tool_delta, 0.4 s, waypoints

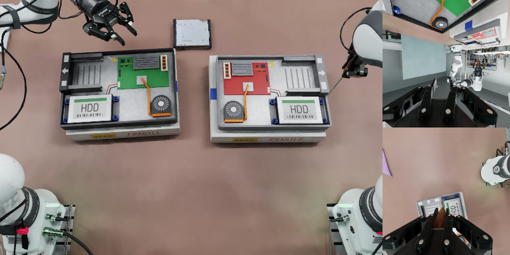R 444 757 460, 2 100 -2, -19 -2 -98, 24. L -185 714 551, 71 4 -71, 71 1 71, 40. Camera 1042, 0 94 35, 100 0 0

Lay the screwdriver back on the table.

R508578497503497529476 L500500500500500500499
